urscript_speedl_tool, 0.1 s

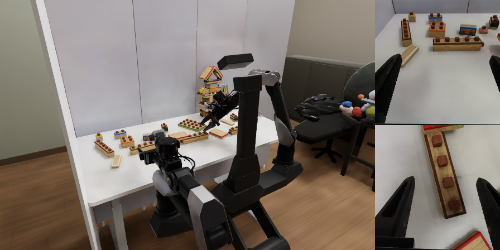R 88 529 1157, -77 63 -11, -20 -7 98, 65. L -144 454 798, -49 4 87, 87 2 49, 98. Camera 613, 0 41 91, 100 0 0

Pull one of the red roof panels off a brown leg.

speedl(in_tool([0.063, 0.020, 0.101, 0.35, -0.04, -0.26]), a=5) # right
rq_move(89) # right
speedl(in_tool([0.000, 0.000, 0.000, 0.00, 0.00, 0.00]), a=5) # left
rq_move(0) # left
